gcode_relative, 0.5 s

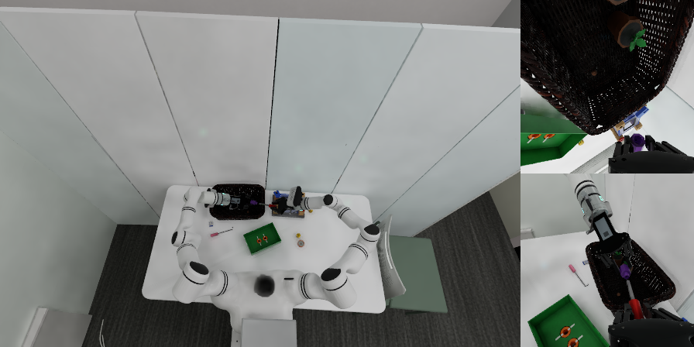R 416 -44 189, 19 74 -64, 97 -25 0, 17. L 443 75 166, 20 -79 -57, 86 -14 49, 21. Camera -141 22 1462, 50 1 -86, 3 -100 1

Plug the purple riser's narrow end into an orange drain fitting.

T1 G91 G1 X14.6 Y24.8 Z-19.1 A-4.3 B2.6 C-8.0 S0.0
T2 G91 G1 X-68.8 Y0.9 Z-21.3 A9.2 B-4.4 C-7.9 S0.0
